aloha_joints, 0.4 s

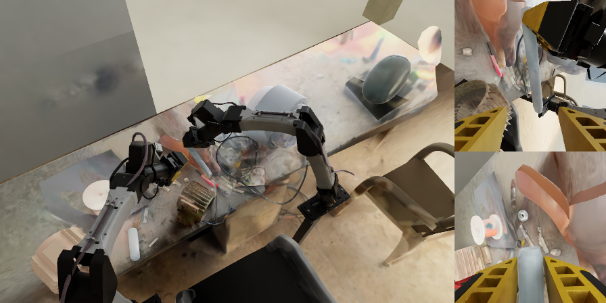R joints 39 118 102 -33 -11 53, 411 -25 172, 38 56 -73, -3 -79 -62, 24. L joints -39 95 79 -27 30 -56, 304 53 229, 19 -78 -60, -2 -61 79, 52. Camera -194 189 1037, 48 -31 -82, -52 -85 2
[-0.674, 1.654, 1.375, -0.479, 0.524, -0.970, 0.56, 0.681, 2.065, 1.789, -0.571, -0.191, 0.919, 0.25]

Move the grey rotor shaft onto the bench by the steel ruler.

[-0.696, 1.616, 1.366, -0.433, 0.559, -1.067, 0.57, 0.683, 1.974, 1.739, -0.545, -0.335, 1.011, 0.00]
